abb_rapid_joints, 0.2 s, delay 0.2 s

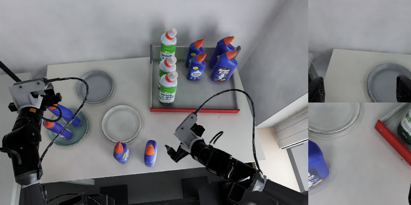R joints 54 63 -48 -16 43 19, 194 -84 214, 49 39 -78, 68 -73 6, 93. L joints 15 63 -65 -19 31 16, 355 353 346, 87 14 -47, 16 -99 0, 65. Camera 18 12 974, 39 -3 -92, -8 -100 0
T_ROB_R: MoveAbsJ [54.3,62.6,-48.0,-15.9,43.1,19.2], vmax, fine, tool0;
T_ROB_R: g_MoveTo 92.8;
T_ROB_L: MoveAbsJ [15.3,63.5,-65.0,-19.0,31.5,15.8], vmax, fine, tool0;
T_ROB_L: g_MoveTo 65.3;

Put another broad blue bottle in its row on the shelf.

T_ROB_R: MoveAbsJ [54.8,59.9,-43.7,1.1,36.6,-2.1], vmax, fine, tool0;
T_ROB_R: g_MoveTo 93.3;
T_ROB_L: g_MoveTo 66.5;
